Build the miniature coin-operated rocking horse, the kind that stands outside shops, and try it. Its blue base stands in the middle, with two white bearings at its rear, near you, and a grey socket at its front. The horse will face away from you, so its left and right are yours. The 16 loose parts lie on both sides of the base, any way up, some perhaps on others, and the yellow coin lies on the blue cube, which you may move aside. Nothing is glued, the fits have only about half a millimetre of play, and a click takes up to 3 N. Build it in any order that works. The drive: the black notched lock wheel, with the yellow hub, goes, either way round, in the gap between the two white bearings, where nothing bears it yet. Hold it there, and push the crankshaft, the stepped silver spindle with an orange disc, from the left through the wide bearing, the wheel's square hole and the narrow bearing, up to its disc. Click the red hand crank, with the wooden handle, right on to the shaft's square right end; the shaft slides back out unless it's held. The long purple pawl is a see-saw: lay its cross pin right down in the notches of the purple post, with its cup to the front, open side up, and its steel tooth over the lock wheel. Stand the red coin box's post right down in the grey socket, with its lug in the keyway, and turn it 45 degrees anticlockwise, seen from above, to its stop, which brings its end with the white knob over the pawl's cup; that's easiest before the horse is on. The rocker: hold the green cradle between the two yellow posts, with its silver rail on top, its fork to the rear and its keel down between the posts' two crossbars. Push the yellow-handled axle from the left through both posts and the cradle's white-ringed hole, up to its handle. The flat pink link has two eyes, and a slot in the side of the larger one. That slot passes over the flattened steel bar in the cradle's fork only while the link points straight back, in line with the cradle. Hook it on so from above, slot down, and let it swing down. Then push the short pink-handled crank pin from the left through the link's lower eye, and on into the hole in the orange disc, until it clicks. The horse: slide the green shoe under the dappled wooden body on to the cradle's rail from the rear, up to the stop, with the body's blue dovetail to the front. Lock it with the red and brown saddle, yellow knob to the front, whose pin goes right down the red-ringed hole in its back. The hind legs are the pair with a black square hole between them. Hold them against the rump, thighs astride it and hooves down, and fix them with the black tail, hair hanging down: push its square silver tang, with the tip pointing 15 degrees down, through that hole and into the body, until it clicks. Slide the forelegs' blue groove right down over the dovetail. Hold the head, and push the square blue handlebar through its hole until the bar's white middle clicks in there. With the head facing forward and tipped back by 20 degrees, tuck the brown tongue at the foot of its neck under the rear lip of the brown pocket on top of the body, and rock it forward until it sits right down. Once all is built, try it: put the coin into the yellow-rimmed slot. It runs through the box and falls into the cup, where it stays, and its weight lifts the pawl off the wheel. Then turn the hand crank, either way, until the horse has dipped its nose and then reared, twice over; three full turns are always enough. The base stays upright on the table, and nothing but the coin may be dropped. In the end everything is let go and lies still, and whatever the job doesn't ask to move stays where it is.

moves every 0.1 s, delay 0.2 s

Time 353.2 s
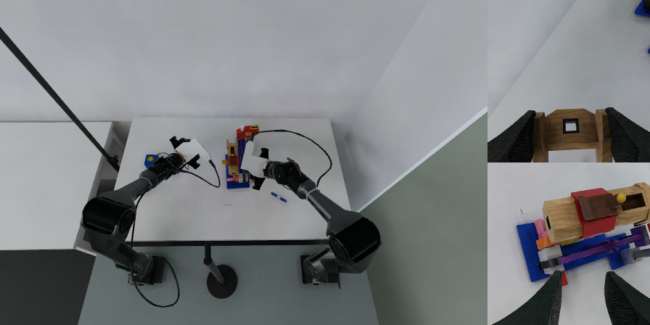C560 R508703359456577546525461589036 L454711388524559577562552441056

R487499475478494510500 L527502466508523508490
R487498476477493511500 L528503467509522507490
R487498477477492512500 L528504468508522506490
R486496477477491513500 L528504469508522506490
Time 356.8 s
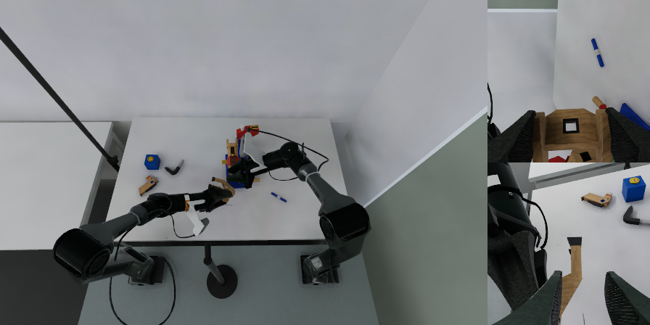C560 R490689345415553497510521597036 L490704333589538527465593485056

hold
hold
hold
hold
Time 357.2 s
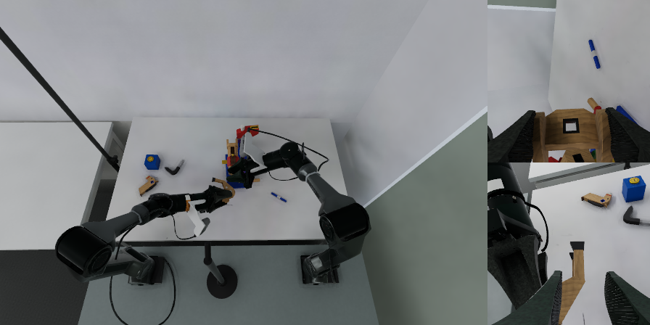C560 R490689345415553497510521597036 L490705333588538527465592482056

R492506499
R485510499
R481512499
R482511501
R485510501
R488508501
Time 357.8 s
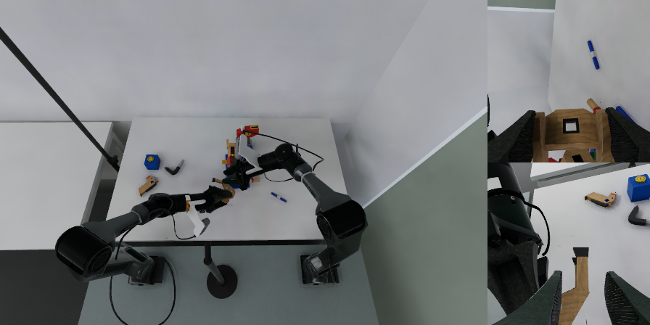C560 R485692344416553495508522597036 L490705333588539526465592483056

R491506501
R493506501
R493506501
R493506500
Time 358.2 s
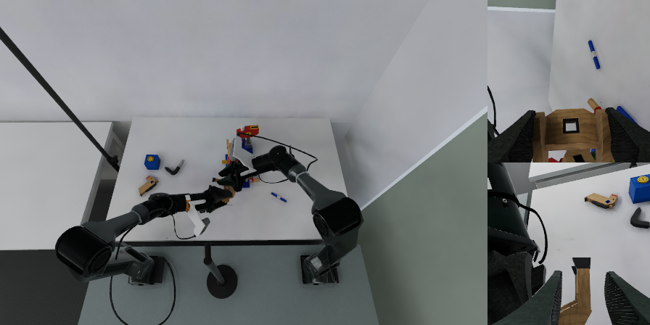C560 R482695344415553496509522597036 L490705333588538527465592483056

R492505500
R495503500
R497502501
hold
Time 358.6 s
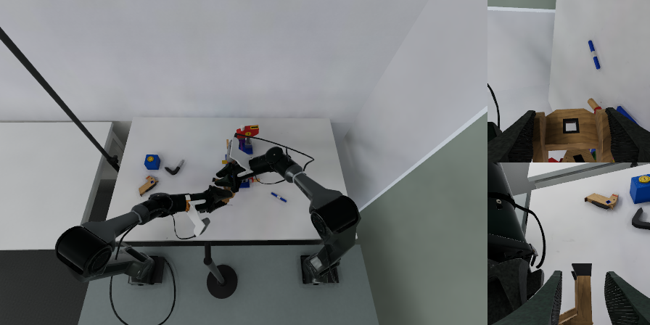C560 R480696344415553496509522597036 L490705333588538527465592483056

hold
hold
hold
hold
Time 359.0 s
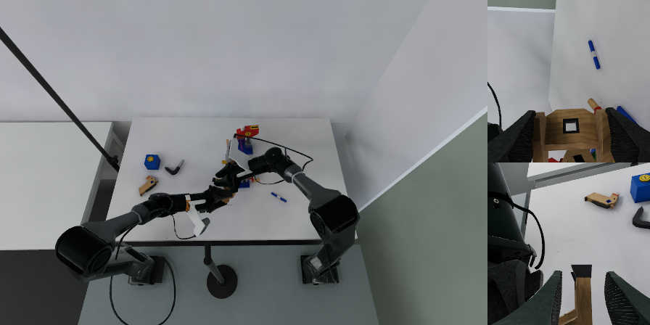C560 R480697344416553496509522597036 L490705333588538527465592483056

hold
hold
hold
hold
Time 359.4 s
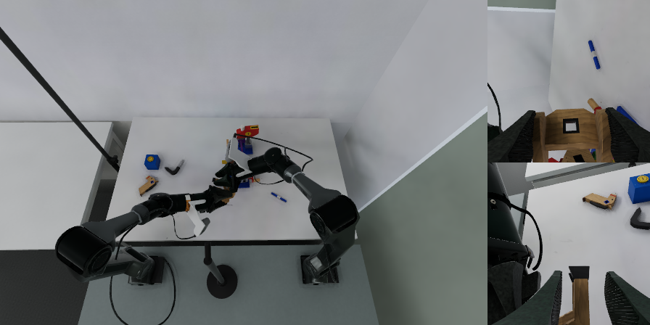C560 R479697345416553497510521597036 L490705333588538527465592483056

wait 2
R501499499500499500464
R500499499500499500464
R500499499500500500479
R501500500500500500491
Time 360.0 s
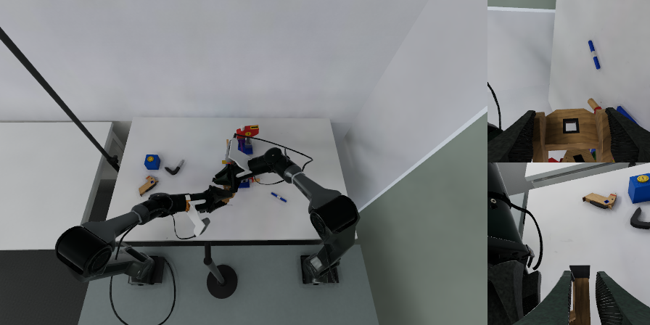C560 R479697344416553496509521597011 L490705333588538527465592483056

R501500500500500500491
R501500501500500500491
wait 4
L500500500500500500520
L500500500500500500520
L500500500500500500517
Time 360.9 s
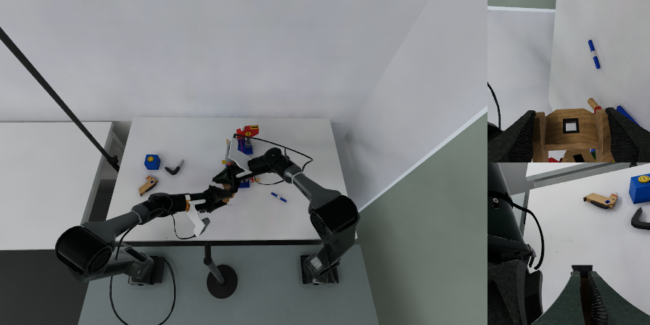C560 R479697344416553496509521597010 L490705333588538527465592483057

hold
hold
hold
hold
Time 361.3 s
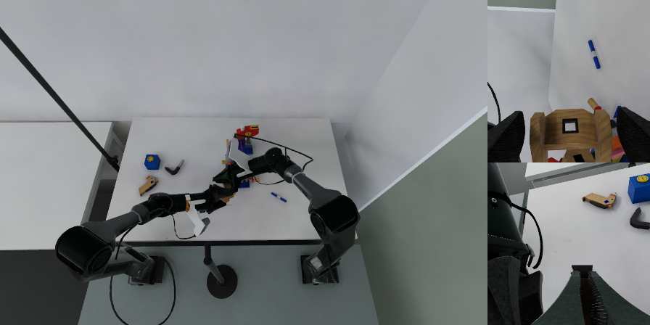C560 R480697344416553497510521597010 L490705333588538527465592483074

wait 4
L493497498
L486494496
L487494496
L487496494
L488497494
L487498494
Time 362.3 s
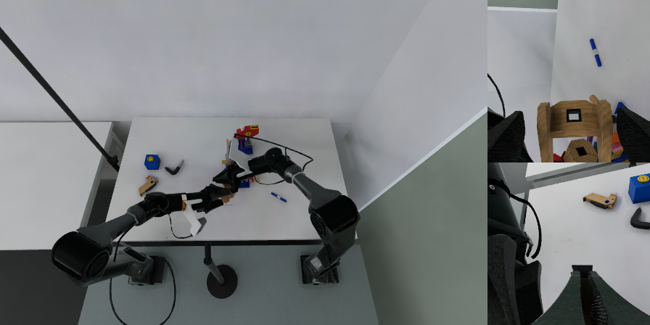C560 R480697344415553497510521597010 L487703333589538526465592484074

L488499495
L491500496
L492501497
L491501497
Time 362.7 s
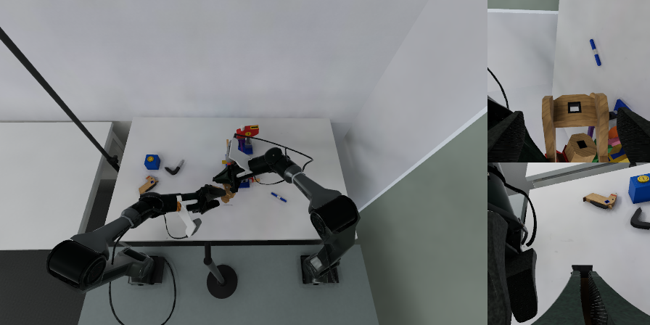C560 R480697344415553497510521597010 L483701331589537526466593484074

L490500497
L492501497
L495502498
L497504500
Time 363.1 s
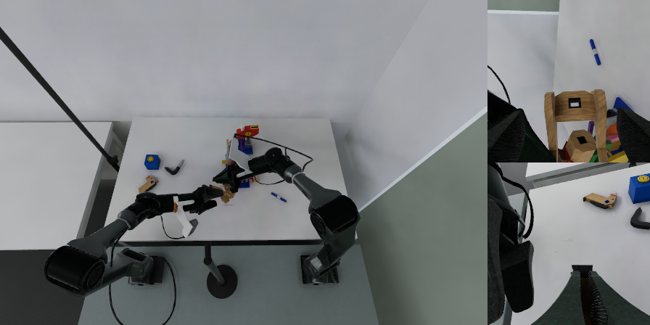C560 R480697344415553497510521597010 L481700330589537525466593485074

L497504501498498501500
L497504501498498501500
L497504501498498501500
L498503501
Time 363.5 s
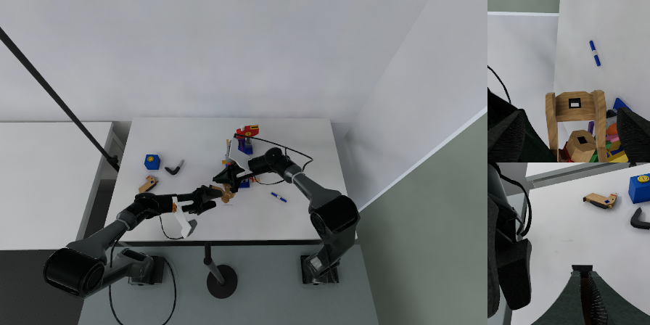C560 R480697344415553497510521597010 L481700330589538525465592484074

L498503501
L499502502
L499501502
hold
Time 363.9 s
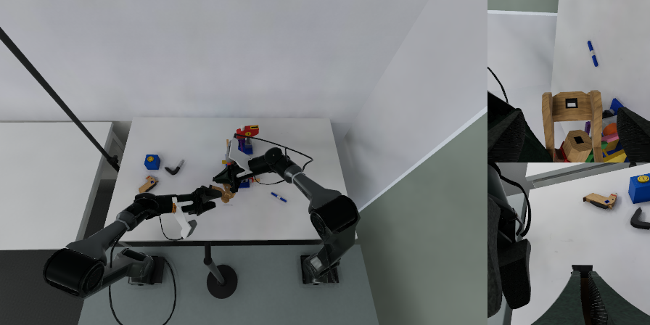C560 R480697344415553497510521597010 L481701330589538525465592483074

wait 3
R504503503494505500491
R509506506487509499491
R513508507482513499491
R514510507480515499491
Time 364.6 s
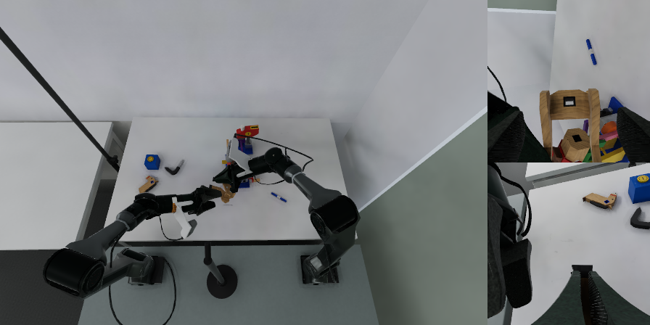C560 R480697345415553497512524596010 L480701330589539526465592483074

R514512505479515499491 L496507511501494503465
R514511505479516499491 L491515522503489507465
R513510506479516500491 L485523529503484511478
R513510505479516500491 L481529530502482513500
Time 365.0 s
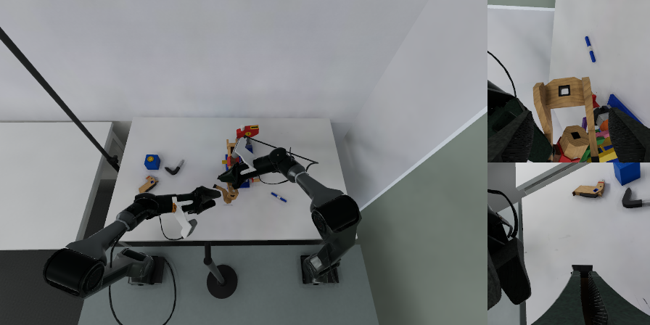C560 R485699347416554499527543586010 L479702333586540531463591482043

R513509505480516500491 L478532528501482515500
R513509505479516500491 L475533526500483516500
R513509504480516500491 L473532524500484517500
R512508503480516500491 L472531522499485518500
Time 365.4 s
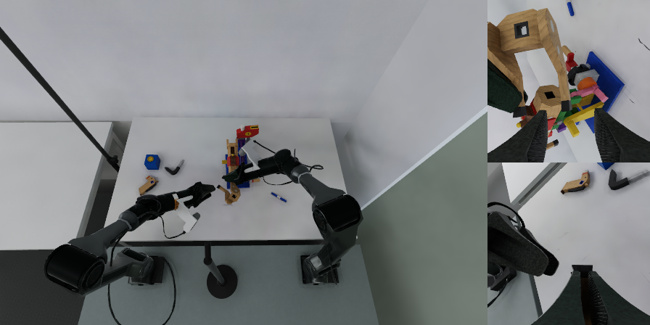C560 R488702349416555501540560569010 L472710343571551549455586476039

R512508502480516500491 L471529521498487520500
R512508502480516499491 L471527520498488520500
R511509502480515499491 L471522523498488520500
R511509502480515500491 L471518524499488521500
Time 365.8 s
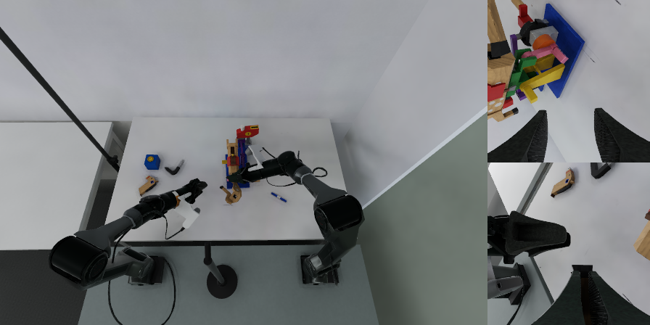C560 R491704350417555503550573546010 L462719350550564559445576464039

R511510500480515499491 L469514527499488521500
R512510499480515499491 L468510528500488522500
R511510499480515499491 L468506529500488523500
R511510499480514499491 L468503528501489524500
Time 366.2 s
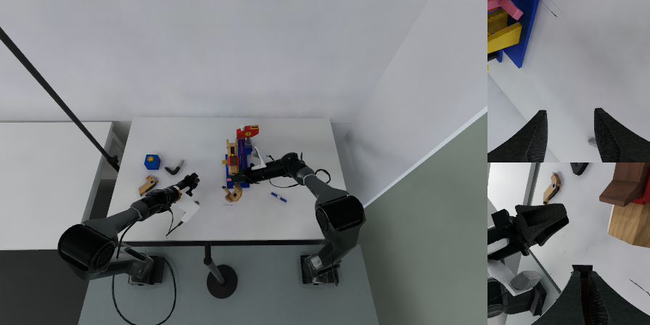C560 R494706350417556504555581520010 L453724358526573563438563453039

R510510499480514499491 L468501526500490524500
R510510499480514500491 L467500524499490525500
R509510498480514499491 L468498522497491525500
R509510498480514499491 L469497519496491526500
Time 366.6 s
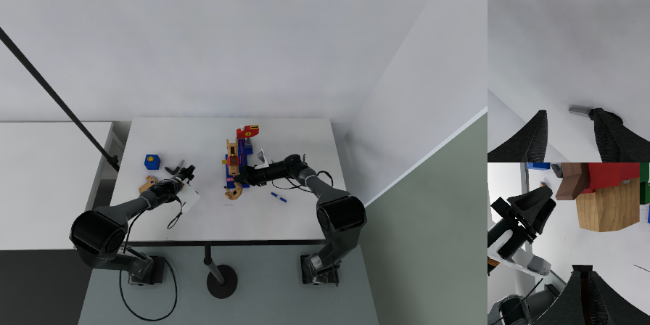C560 R497708351418557505556582493010 L444726366502577564435549442039

R508509498479514500491 L470496515494491526500
R508509498480514499491 L471495512493492526500
R507509498480514499491 L472495509491493526500
R506509498480513499491 L473494506489493526500
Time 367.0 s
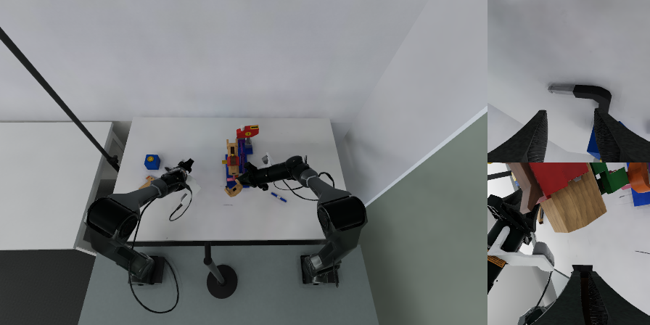C560 R499709351418557506552578466010 L438727372479580556436532430039

R506509498481513499491 L473497504489494524500
R506509498483511499491 L474498502490496521500
R505509498486509499491 L476498502492498518500
R505509498487508499491 L479496503495500515500
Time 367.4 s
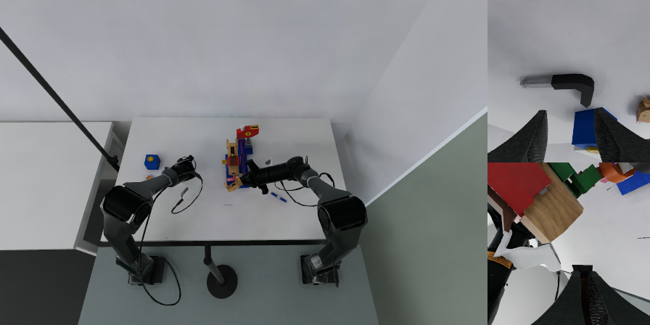C560 R500710352418557506544569443010 L433730374461581543439512422039

R504509498487508498491 L480494504498501512500
R504509498487508498491 L480493504500502511500
R504509498490506498491 L481491504500502510500
R504510498488507498491 L484488504501503510500
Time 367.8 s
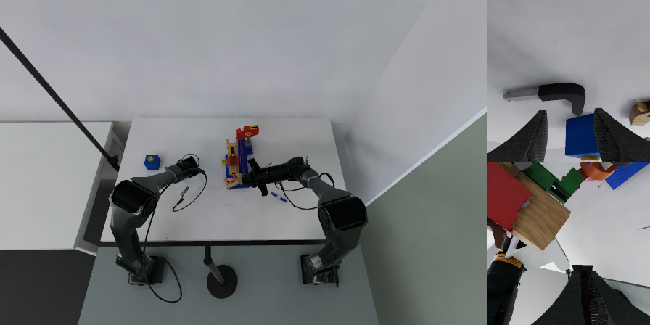C560 R500711352418558507537561430010 L431734374457582538440505420039

R504511498485509498491 L485487504501503510500
R504511498481512499491 L486486503501504510500
R504512499480513499491 L486485504501504510500
R503513499479513498491 L486485504501504510500
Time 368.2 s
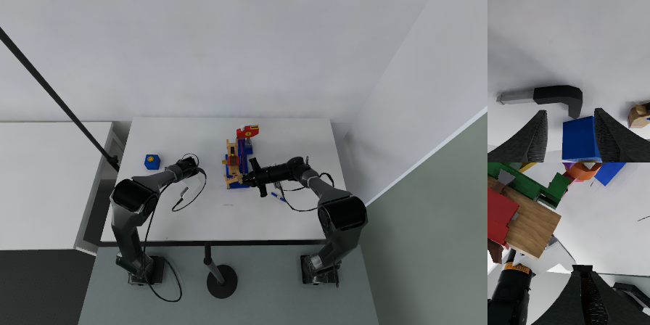C560 R500711352419558507529550419010 L431735374456582537440505420039

R503513499479513498491 L487486503501503509500
R503513499479513498491 L490489502501502507500
R503512499480513498491 L494491501501501504500
R503511499487508498491 L497494501
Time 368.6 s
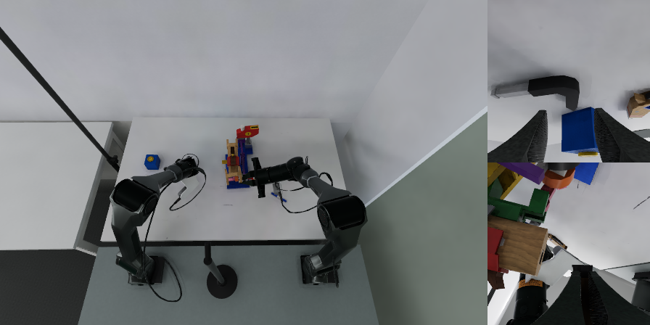C560 R501713353419559507515531406010 L428733375452579539438501421039

R502509498493504498491 L499497500
R502509498497500498491
R502509498
R502508497
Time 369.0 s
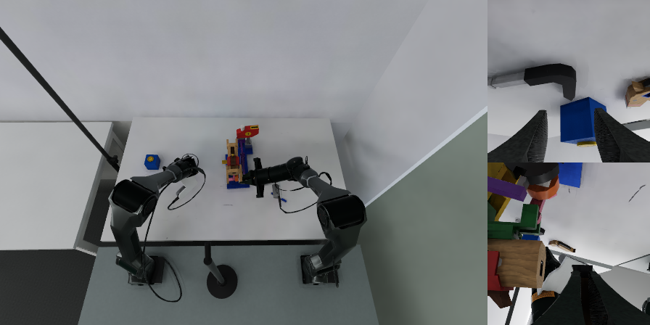C560 R501713353420559507507520402010 L428731375451578539438500422039

R502507497
R502506498
R501505498
R501503498
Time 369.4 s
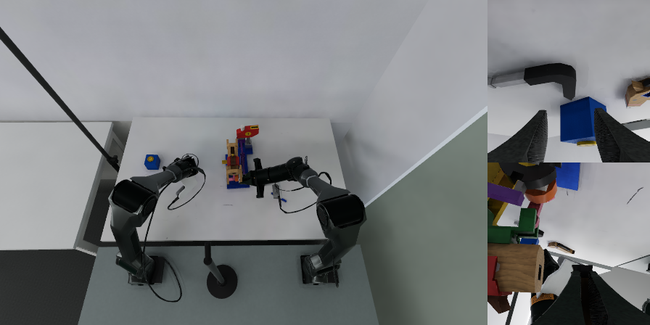C560 R501714353420560506507519402010 L428731375451578540438500422039

R501502499
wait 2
L495508504
L491514508
L489517510
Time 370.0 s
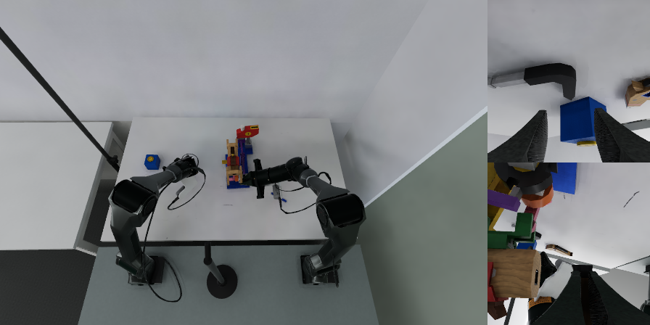C560 R501715352420560505508519402010 L427731375451578540438500422039

L491520509
L493518507
L494517506499501500500
L495514504
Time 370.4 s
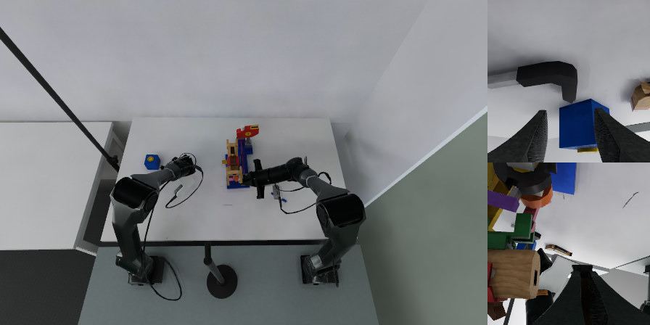C560 R501715352420560505508519402010 L424735378450577540438501422039

L496514504
L496513503
L496513503
L497513503
